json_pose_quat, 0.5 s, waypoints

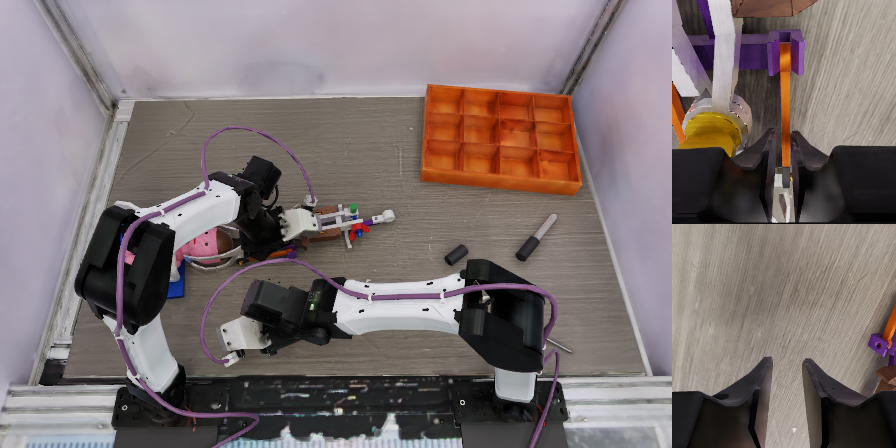R 146 91 68, 24 43 -87, 86 32 39, 24. L 300 152 27, 4 -26 -96, -98 -19 1, 11. Camera -162 -9 962, 49 1 -87, -1 -100 -2
{"right": {"position": [0.146, 0.091, 0.068], "rotation": [0.016, -0.525, -0.813, -0.253], "gripper": 0.024}, "left": {"position": [0.300, 0.152, 0.027], "rotation": [0.087, 0.764, -0.632, 0.101], "gripper": 0.011}}

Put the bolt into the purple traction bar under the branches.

{"right": {"position": [0.203, 0.019, 0.068], "rotation": [-0.029, -0.585, -0.782, -0.215]}, "left": {"position": [0.296, 0.156, 0.044], "rotation": [0.091, 0.764, -0.631, 0.102]}}
